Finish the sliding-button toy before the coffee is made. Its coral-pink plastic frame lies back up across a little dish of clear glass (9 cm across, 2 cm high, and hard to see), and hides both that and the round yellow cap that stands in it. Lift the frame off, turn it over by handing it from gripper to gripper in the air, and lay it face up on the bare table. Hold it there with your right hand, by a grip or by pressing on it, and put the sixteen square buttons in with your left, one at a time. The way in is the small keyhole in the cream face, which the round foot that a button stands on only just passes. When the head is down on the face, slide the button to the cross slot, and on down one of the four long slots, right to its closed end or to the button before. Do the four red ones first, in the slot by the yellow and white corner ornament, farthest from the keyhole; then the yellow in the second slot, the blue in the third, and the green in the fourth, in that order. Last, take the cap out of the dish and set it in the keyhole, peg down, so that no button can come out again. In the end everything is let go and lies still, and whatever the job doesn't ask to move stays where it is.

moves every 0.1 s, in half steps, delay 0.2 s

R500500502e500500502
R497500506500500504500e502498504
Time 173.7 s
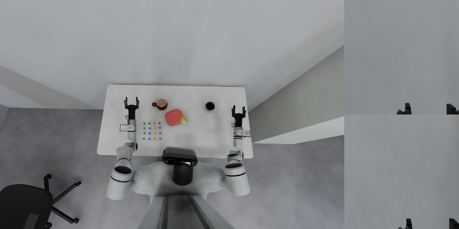C572 R614768346510487599599512491062e583733250 L427751355498470595600507504062e431731254

R491502515501500508500e503496508
R486504523501500514500e507494513
R480506528502500518500e512490519
R477506534500498520500e516486523
R469508541500498524500e522482526
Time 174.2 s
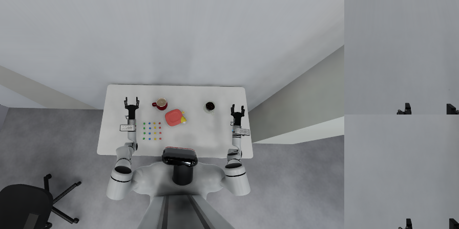C572 R612769350512488598597521490062e583733253 L427751355498470595600507504062e431731254

R464510543498498526500e529478532
R450514545497496530500e537472535
R456510544495496531500e532470539
R452510544493496533500e522472540
R436516544489494533500e516472541
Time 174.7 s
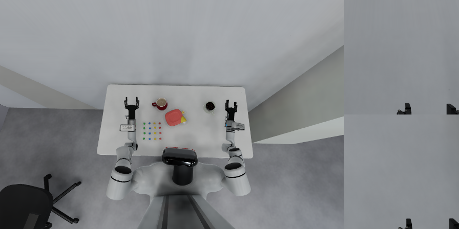C572 R602773360512494599589545492062e586729260 L427751355498470595600507504062e431731254

R421518541487492533500e514470541
R413518534485490535500e510468541
R402520525481488536500e510466541
R393520515477488534500e510462541
R388516504477486530500e508462541
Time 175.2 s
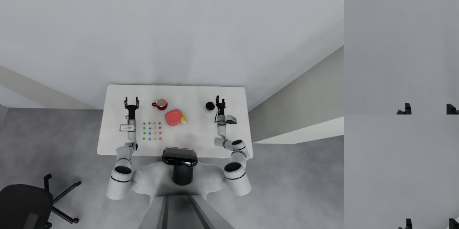C572 R580779368504511599571570489062e589721270 L427751355498470595600507504062e431731254

R383514492475484530500e503460540
R380512478472482529500e503458540
R376508465470480527500e501458538
R379506450470480523500e501458534
R384500438470478521500e499458532
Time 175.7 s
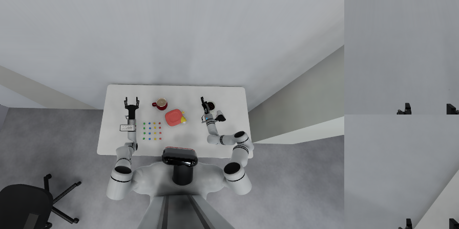C572 R549784363484534593552583479062e590712279 L427751355498470595600507504062e431731254

R389498425470478519500e499456530
R401492418469480517500e496458526
R408488412471478515500e496458524
R420486407473478512500e496460522
R430484408473480510500e496464518
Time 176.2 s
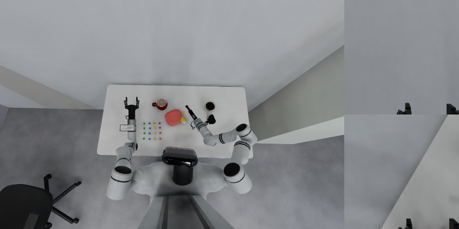C572 R521784342460553574543583464062e590702286 L427751355498470595600507504062e431731254

R440482409475482508500e497466516
R452480414478484506500e497468514
R461482421480484504500e497472512
R470484432482486504500e497476510
R479484448488490503500e497480508
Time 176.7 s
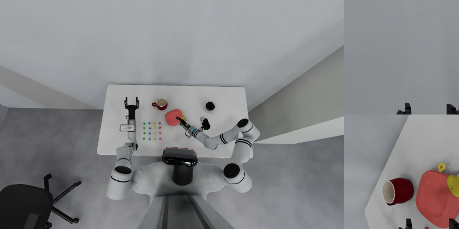C572 R506780318445564553544576453062e589694290 L427751355498470595600507504062e431731254

R487490461492494503500e496488504
R492494479494496501500e498492502
R499496492e500496502
R500498500
hold
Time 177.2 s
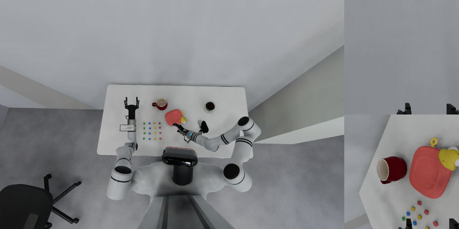C572 R502777309441567545545574450062e589691291 L427751355498470595600507504062e431731254

hold
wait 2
R498524504505510508485
R499548506511518513485
R498566496512524517491
R492566497512524519500
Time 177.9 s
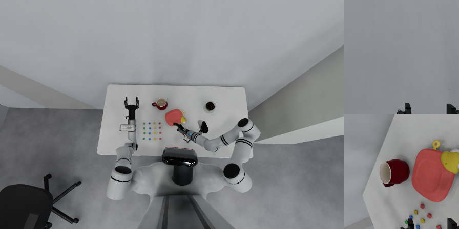C572 R503782312442562552539578451049e589698287 L427751355498470595600507504062e431731254

R491540493505514514500
R491532493505512512500
R494536503509514511500
R494540497507514511500
R492522495503508508500
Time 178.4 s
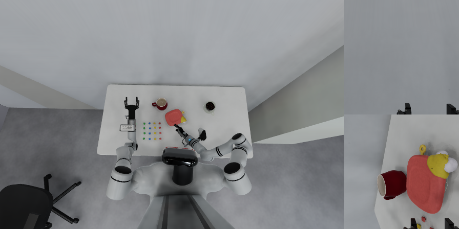C572 R503794313444550566522586453048e588719274 L427751355498470595600507504062e431731254

R494516497503508506500
R496516500505508506500
R494518499505506506500
R494514499505506506500
R496512498503506506500
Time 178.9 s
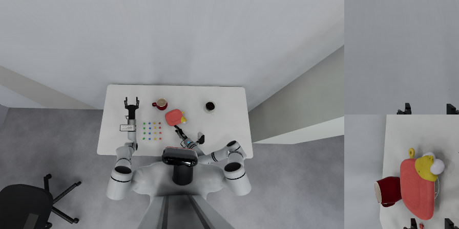C572 R502800313447545572514588455048e583727266 L427751355498470595600507504062e431731254

R494512497503504506500
R496512500504504504500
R496508498
R496502496
hold
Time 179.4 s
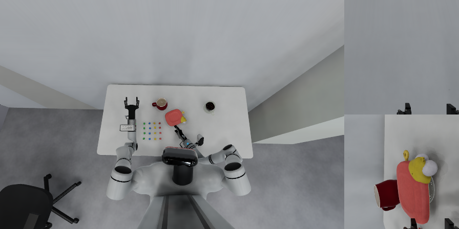C572 R502803313448541575509590457048e579731262 L427751355498470595600507504062e431731254

hold
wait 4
R493504513
R486510525
R481508530
R480506526
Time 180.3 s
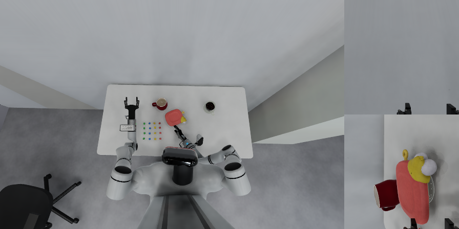C572 R501804316449541576509590457048e577731262 L427751355498470595600507504062e431731254

R482504522
R489502513
R491500511
R491500513
R489500515
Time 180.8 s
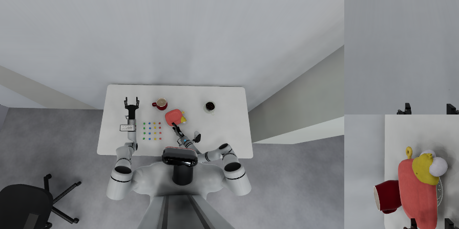C572 R497805320448541575509590457048e573731264 L427751355498470595600507504062e431731254

R489500513
R491500513e496502496
R493500509e497504494
R496502502
hold
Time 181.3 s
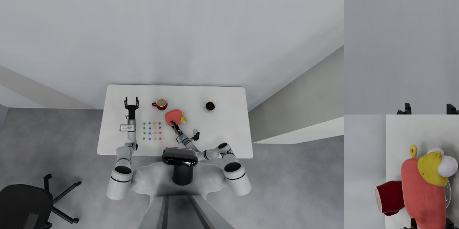C572 R495805324448541575509590457048e572731264 L427751355498470595600507504062e431731254

hold
hold
R500492500500500500460
R498484502500500500460
R503474508500502500466
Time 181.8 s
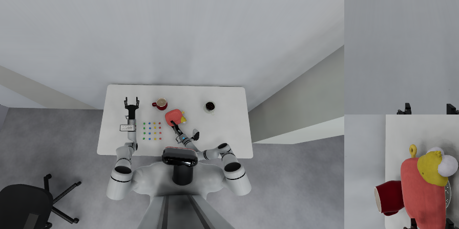C572 R494805323448541575509590457034e573731265 L427751355498470595600507504062e430731253

R505470514500502500479
R504464520500502500481 L515498487496512498488
R502460526500502500482 L528494471494524495488
R502452518500500500483 L517492462492526495492
R505448508502500500483 L517494464490526497500
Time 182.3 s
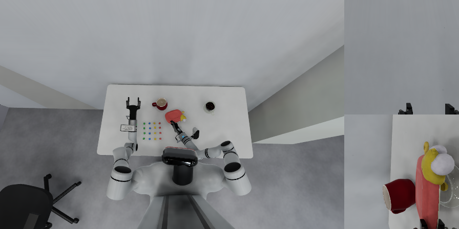C572 R494796326449541575508590457018e577728268 L432751352506472596600504495052e423729251

R510438499510496499483 L525494466492528497500
R514432495518490496490 L521492466492526497500
R512452499514492497490 L514494479494516499500
R514462495520490498490 L514496479494516499500
R513456485528482496490 L527496469492524497500
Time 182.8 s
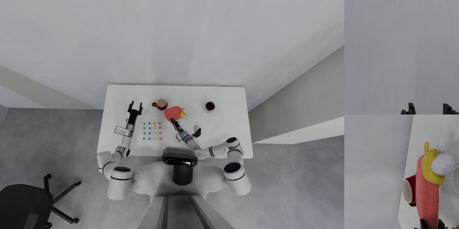C572 R495782325445536576511593464018e583723271 L437749344525478594596499474051e407722245

R517458484532480495490 L531494463492528497500e468476481
R519462486532482495490 L527492466492528497500e472478480
R519468482532482495490 L529496463492528497500
R517468482532482495490 L529494465492528497500
R517470484532480495490 L533490465492528497500
